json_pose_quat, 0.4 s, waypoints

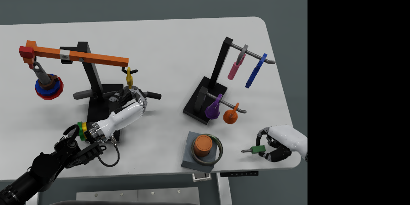R 313 -378 50, -6 79 -61, 100 7 -1, 17, tips -67 117 185, -76 161 203, -73 119 151, -92 124 140, -112 128 130. L 496 -7 122, 91 -9 -41, -10 -100 1, 43, tips 49 107 185, 52 185 195, 53 127 144, 74 131 135, 95 135 126. Camera 82 -48 894, 44 -3 -90, -7 -100 0
{"right": {"position": [0.313, -0.378, 0.050], "rotation": [0.326, -0.611, -0.656, -0.299], "gripper": 0.017, "thumb": [-0.067, 0.117, 0.185], "index": [-0.076, 0.161, 0.203], "middle": [-0.073, 0.119, 0.151], "ring": [-0.092, 0.124, 0.140], "little": [-0.112, 0.128, 0.130]}, "left": {"position": [0.496, -0.007, 0.122], "rotation": [0.031, 0.840, -0.037, 0.541], "gripper": 0.043, "thumb": [0.049, 0.107, 0.185], "index": [0.052, 0.185, 0.195], "middle": [0.053, 0.127, 0.144], "ring": [0.074, 0.131, 0.135], "little": [0.095, 0.135, 0.126]}}

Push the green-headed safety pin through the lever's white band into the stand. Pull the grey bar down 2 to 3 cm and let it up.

{"right": {"rotation": [0.326, -0.612, -0.656, -0.299], "gripper": 0.000, "index": [-0.076, 0.160, 0.203]}, "left": {"position": [0.496, -0.006, 0.122], "rotation": [0.029, 0.841, -0.038, 0.539], "gripper": 0.000}}
